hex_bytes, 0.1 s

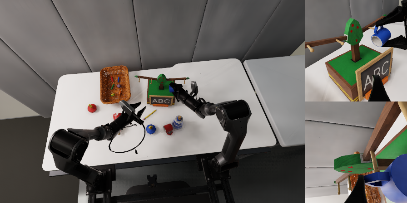R 108 827 521, -57 28 77, 27 95 -14, 66. L -66 789 389, 65 22 73, 73 6 -68, 32. Camera 982, -1 88 47, 100 1 0

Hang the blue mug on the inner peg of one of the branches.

8008008007FC80D7FE799800800800800800800AF9
